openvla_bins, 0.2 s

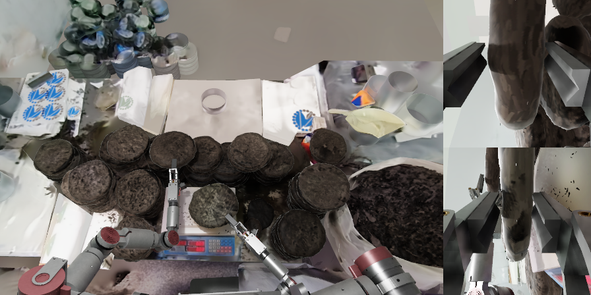R 34 310 1224, -65 -55 53, 15 59 79, 28. L -217 82 1339, -6 -80 60, 1 60 80, 50. Camera 1502, -1 -47 -88

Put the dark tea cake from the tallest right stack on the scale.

123 130 129 128 128 128 0 128 126 129 128 128 128 31
